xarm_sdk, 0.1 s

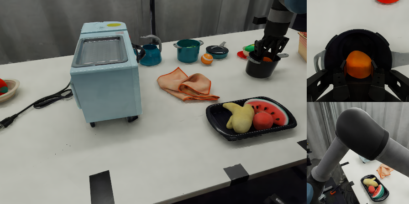R 639 -318 72, 0 0 -100, -17 -99 0, 44. Camera 146 386 434, 74 -30 -61, -40 -92 -4
arm.set_servo_cartesian([639.0, -318.0, 71.7, 180.0, 0.1, -9.7])
arm.set_gripper_position(438)

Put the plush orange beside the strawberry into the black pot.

arm.set_servo_cartesian([638.1, -317.3, 70.1, 180.0, 0.1, -9.8])
arm.set_gripper_position(527)
